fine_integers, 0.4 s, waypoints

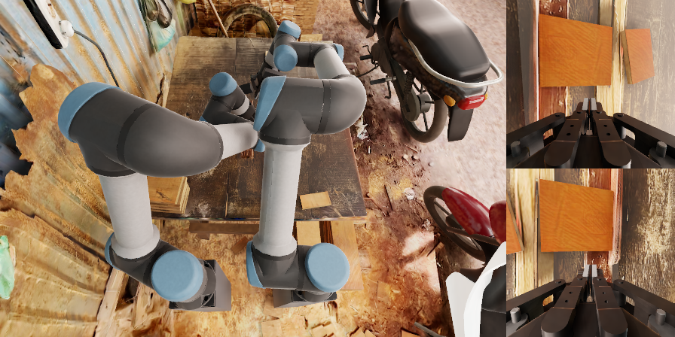R 711 -61 92, -16 37 -92, 3 93 37, 1. L 559 -40 91, 16 -37 -91, -3 -93 37, 1. Camera -100 9 947, 47 -3 -88, -5 -100 1
71146,-6056,9193,-5,-29279,-5693,134,55868,-3969,9104,27507,-2,2352,139

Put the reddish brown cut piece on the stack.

70846,-5964,7462,-30,-29267,-5697,0,56006,-3903,7313,27503,-23,2342,0
